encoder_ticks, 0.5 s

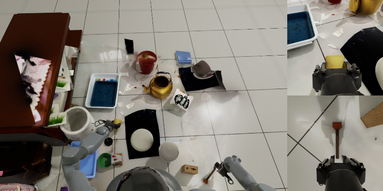R joints -64 18 -17 71 -52 25 -23, 194 -576 45, 0 0 -100, 73 68 0, 24. L joints 14 -58 61 -47 -75 9 1, 617 217 51, 56 -24 -79, -39 -92 0, 56. Camera 66 -1 1542, 48 -2 -88, -4 -100 0
1321,2249,1850,2861,1462,2330,1788,24,2210,1384,2739,1517,1194,2150,2056,56

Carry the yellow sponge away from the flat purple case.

1321,2249,1850,2861,1462,2330,1788,24,2229,1352,2709,1584,1223,2141,2088,45
